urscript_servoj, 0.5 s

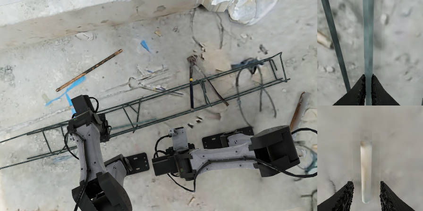R joints 91 80 39 -49 3 93, 5 -14 16, 5 -1 -100, -4 -100 1, 35. L joints 12 76 36 -55 -2 -76, 153 250 15, -10 2 -99, 99 -4 -10, 9. Camera 115 39 1004, 8 -2 -100, -24 -97 0
servoj([1.5947, 1.3948, 0.6814, -0.8624, 0.0475, 1.6191]) # right
rq_move(161) # right
servoj([0.2178, 1.3205, 0.6200, -0.9558, -0.0401, -1.3253]) # left
rq_move(231) # left

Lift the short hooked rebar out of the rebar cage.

servoj([1.5842, 1.3003, 0.8968, -1.1718, 0.0492, 1.6092]) # right
rq_move(160) # right
servoj([0.1688, 1.2609, 0.6990, -1.0624, -0.0997, -1.3927]) # left
rq_move(255) # left
